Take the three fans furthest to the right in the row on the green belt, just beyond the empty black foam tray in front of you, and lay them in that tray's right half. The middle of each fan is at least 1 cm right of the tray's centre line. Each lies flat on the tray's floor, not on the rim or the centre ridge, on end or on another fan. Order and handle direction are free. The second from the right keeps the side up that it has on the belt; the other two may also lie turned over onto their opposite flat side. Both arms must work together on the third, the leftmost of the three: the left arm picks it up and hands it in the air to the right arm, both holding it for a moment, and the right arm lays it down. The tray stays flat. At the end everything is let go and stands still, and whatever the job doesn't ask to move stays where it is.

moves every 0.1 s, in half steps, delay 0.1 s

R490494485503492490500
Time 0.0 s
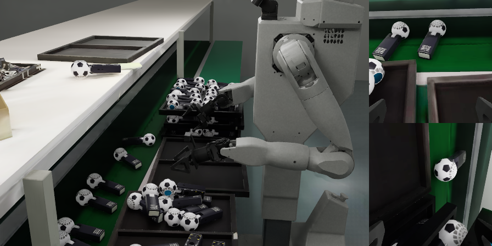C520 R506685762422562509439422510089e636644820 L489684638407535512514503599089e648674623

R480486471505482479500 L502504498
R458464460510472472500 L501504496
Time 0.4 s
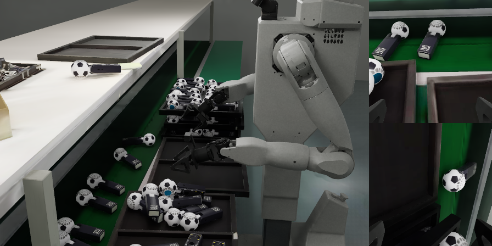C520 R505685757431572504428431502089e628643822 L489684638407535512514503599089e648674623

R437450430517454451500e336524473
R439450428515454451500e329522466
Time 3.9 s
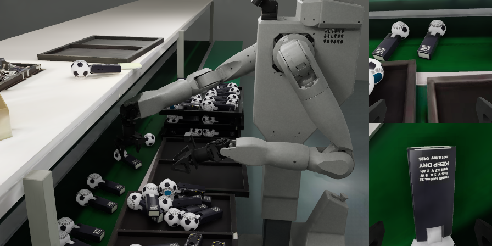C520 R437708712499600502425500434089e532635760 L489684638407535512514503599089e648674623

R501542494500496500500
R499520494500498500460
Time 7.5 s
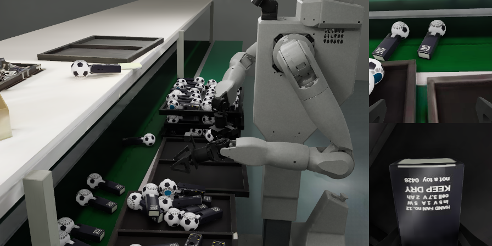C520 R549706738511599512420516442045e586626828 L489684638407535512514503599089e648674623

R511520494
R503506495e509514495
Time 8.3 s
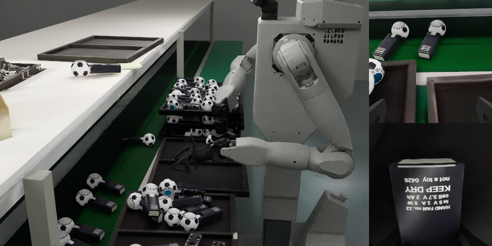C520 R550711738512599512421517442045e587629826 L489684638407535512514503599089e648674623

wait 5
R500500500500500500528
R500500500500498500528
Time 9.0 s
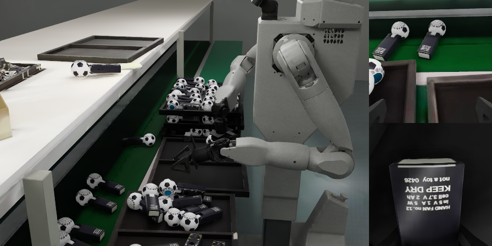C520 R550711738512599512421517442046e587629826 L489684638407535512514503599089e648674623

R500500500500498500524
R500500500500500500506
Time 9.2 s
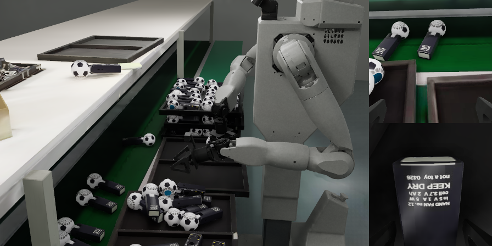C520 R550711738512599512421517441068e587629826 L489684638407535512514503599089e648674623

hold
hold
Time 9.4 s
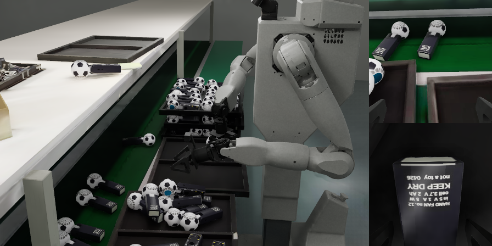C520 R550711738512599512421517441071e587629826 L489684638407535512514503599089e648674623

hold
R496466501
R492432501
R468396505500500502519
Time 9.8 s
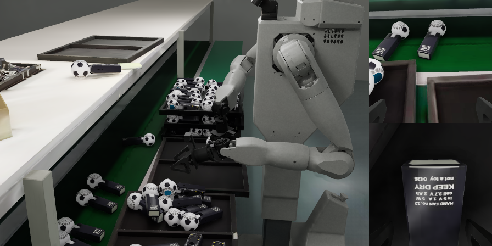C520 R551707737513598512422518441071e587628827 L489684638407535512514503599089e648674623

R449382511501500504519
R412412517497496505510
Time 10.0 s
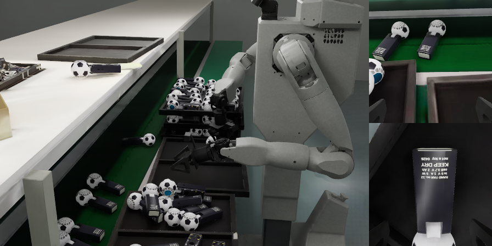C520 R548697738514598512421518441083e585625828 L489684638407535512514503599089e648674623

R382450521497490505500
R365482528499492506500e446468492 Le498500488
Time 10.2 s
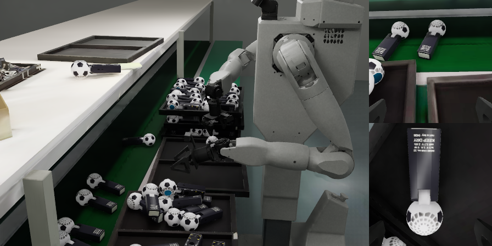C520 R539688739512599511423516438088e581621829 L489684638407535512514503599089e648674623

R364492522497490505500e441472484 Le498500486
R358490523495488505500
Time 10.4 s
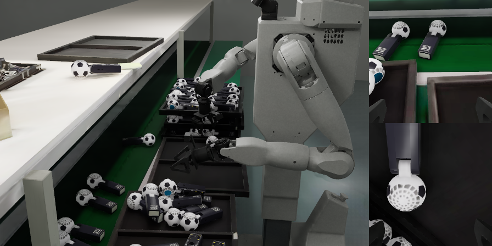C520 R527687742512599511425516436088e577619828 L489684638407535512514503599089e648674622

R350490524495492509500
R362494522497492505500 L472504504499504494491
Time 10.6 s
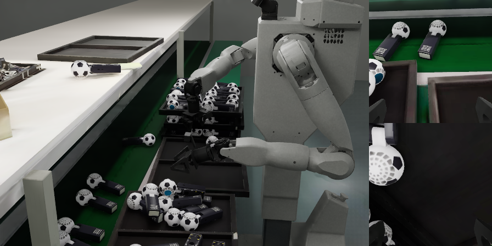C520 R513686745509599510428513432088e571617826 L489684638407535512514503599089e648674621

R367496519496490503500 L444508506498508488491
R365494518497490505500 L406504506496514486495
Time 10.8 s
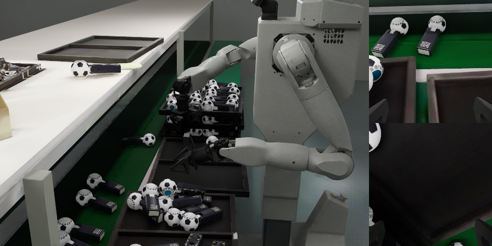C520 R499686748508599509430512430088e566616823 L488686639409540513516503599082e645675621

R363492518495490505500e436482461 L388498506496516484500
R362494522495490505500e435480459 L380506505495516480500e344530454
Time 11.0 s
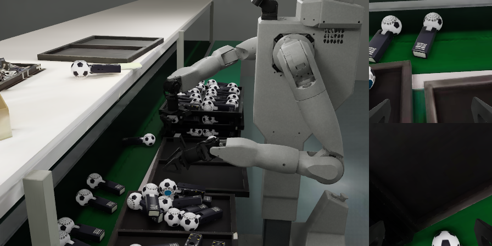C520 R487686750507599508433510427088e561616819 L479687640412544517520503598080e634678618

R363498530497490505500 L371508505495518479500e331520452
R371510543499482510500 L364514508493520477500e323508449
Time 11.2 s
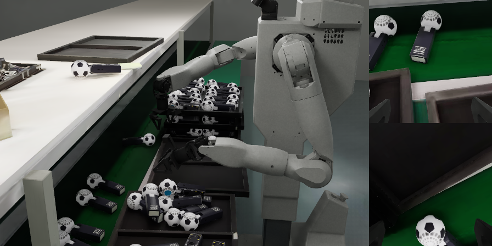C520 R473686753505600506436508424088e555614815 L471688640416549520525503597080e623680615

R382526549500474516500 L357520503493520477500e312496444
R399542567505466521500 L350532498492520475500e306484441
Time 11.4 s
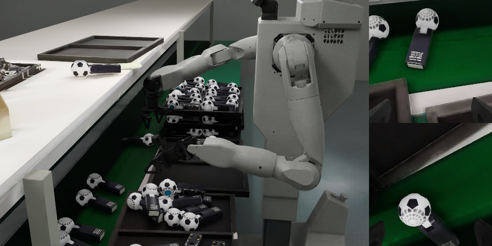C520 R459687757500600505442504419088e550614811 L462690641420555524530502595080e611681612

R408552578507462523500 L347542492492522471500e301470440
R432548575509468519500 L359544486492520473500e318464446
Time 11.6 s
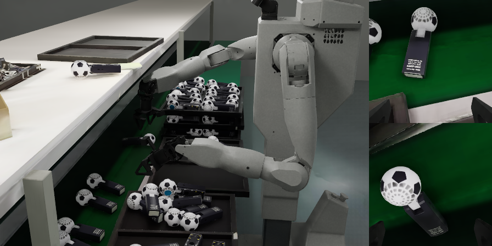C520 R449691764490599506454501411088e548614810 L454693642424559527535501594080e600681609

R447540564506476515500 L372544482492518475500e335458451
R474522528501488508500 L404530480493512483500e379466463
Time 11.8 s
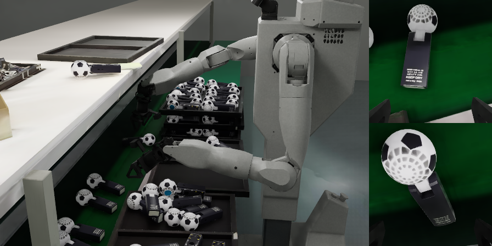C520 R442696772482598508463501407088e548615809 L445697643430564531540500592080e589679606

R495508505 L436514479495506491500e424476475
R501502494 L469498480
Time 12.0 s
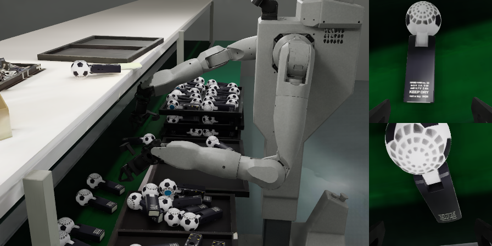C520 R440698775480598508466501406088e548615809 L437700642435569532544500590080e579677603

R499500494 L495496493
R499500496 L505506503
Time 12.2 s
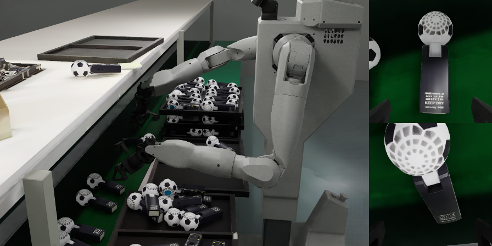C520 R440698775480598508466501406088e548615809 L434698640434568531543501590080e575675602

L505506503
hold
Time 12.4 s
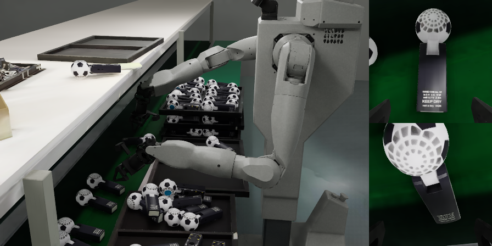C520 R440698775480598508466501406088e548615809 L435699640435569531544501590080e576675602

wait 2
Le494490473
Le490478447
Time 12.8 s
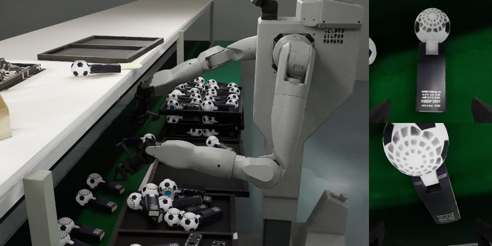C520 R440698775480598508466501406088e548615809 L435699641435569532544500590080e576675601

L499498490e484468430
L493494481e481464428
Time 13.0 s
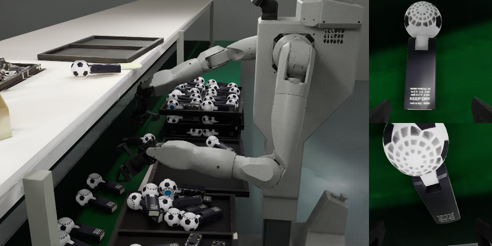C520 R440698775480598508466501406088e548615809 L437701643436570533545498589080e575673596

L495492491e477458425
Le475454425
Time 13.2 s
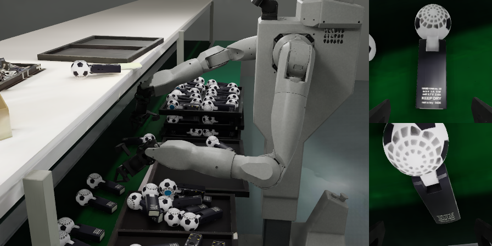C520 R440698775480598508466501406088e548615809 L435699640435569532544500590080e574670591

L504506499e475450423
L501504492e472444421
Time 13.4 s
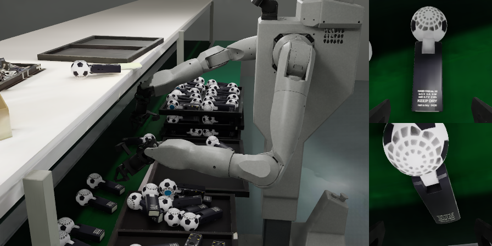C520 R440698775480598508466501406088e548615809 L436700642436569532545500589080e572667585

L500502488e468438422
L500502488e467436424
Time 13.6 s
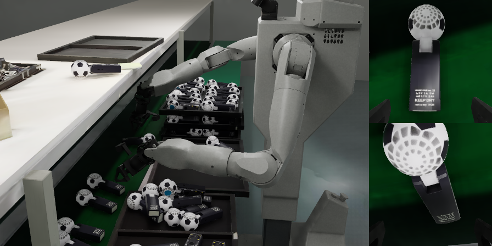C520 R440698775480598508466501406088e548615809 L436700642436569533545500589080e570663580

L503504490e465432428
L505508491e464430432
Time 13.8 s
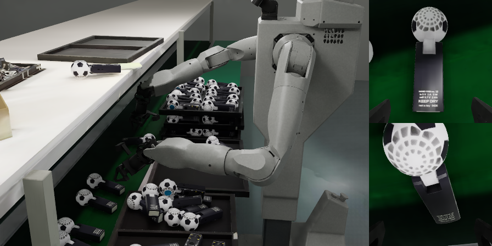C520 R440698775480598508466501406088e548615809 L435699642435569532545500589080e567659574

L505506489e463428437
L502504486e461424441
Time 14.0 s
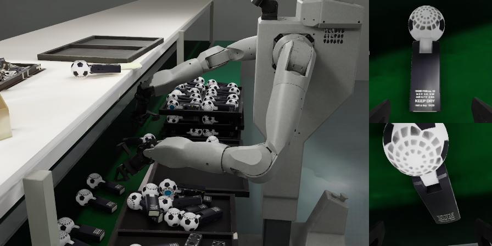C520 R440698775480598508466501406088e548615809 L436700642436569533545500589080e564654570

L502504484e459422443
L502504486e458420449
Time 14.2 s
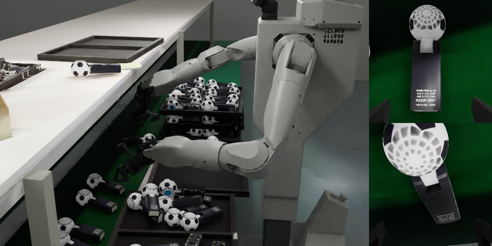C520 R440698775480598508466501406088e548615809 L436700642436569533545500589080e561648566

L502504484e461428457
L500504484
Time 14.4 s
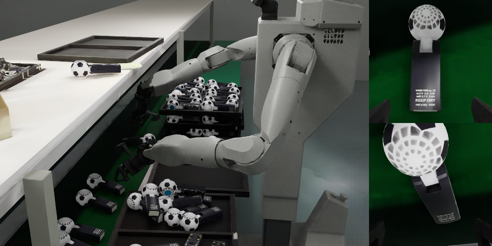C520 R440698775480598508466501406088e548615809 L436700642436569533545500589080e558643562

L502504488
L509514495
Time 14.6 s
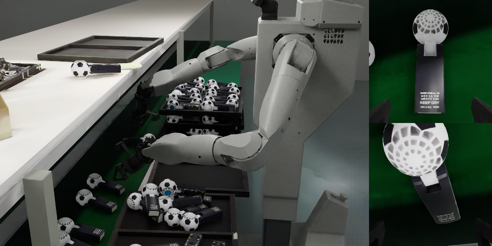C520 R440698775480598508466501406088e548615809 L434697641435569532544501590080e556640561

L516522498
L510514499
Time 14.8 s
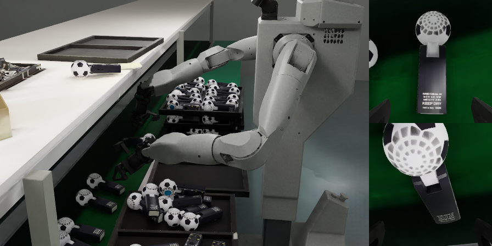C520 R440698775480598508466501406088e548615809 L435699641435569532544500590080e556639560

hold
L493494497
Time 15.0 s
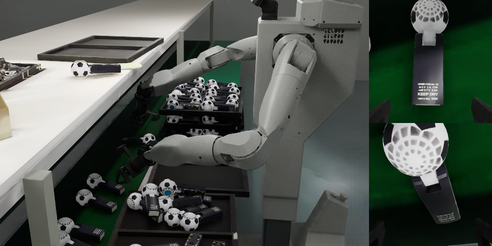C520 R440698775480598508466501406088e548615809 L437701641436570532544500590080e556639560

L498496498
L504502501
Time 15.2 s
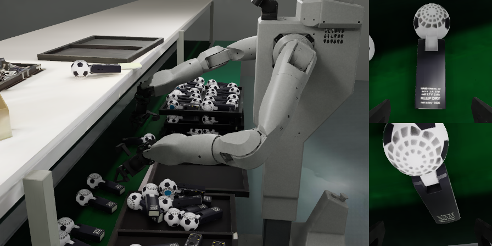C520 R440698775480598508466501406088e548615809 L435700640435570531544500590080e555638559

L504506501
L504506501
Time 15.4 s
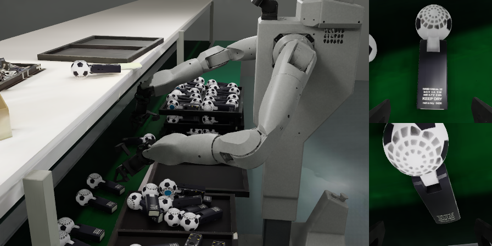C520 R440698775480598508466501406088e548615809 L435700640435570531544500590080e555638559

hold
hold
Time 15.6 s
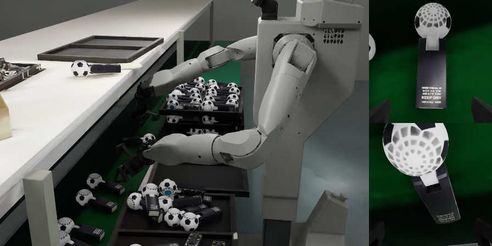C520 R440698775480598508466501406088e548615809 L436700640435570531544500590080e555638559

hold
R506524497499502496500 L489522508499500494500
R509548493497504492500 L478542513497502490500
R513570490496506488500 L471560520494502489500
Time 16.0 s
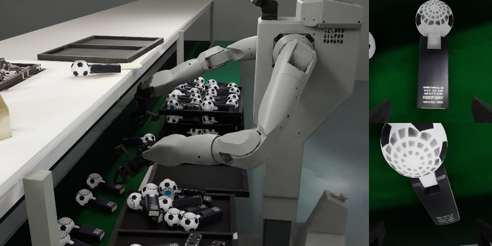C520 R440700774481598507465500406088e548616808 L435703639437571530543500590080e554639561

R517584491496506486500 L468562529494504489500
R511570494496506488500 L475550526497502490500
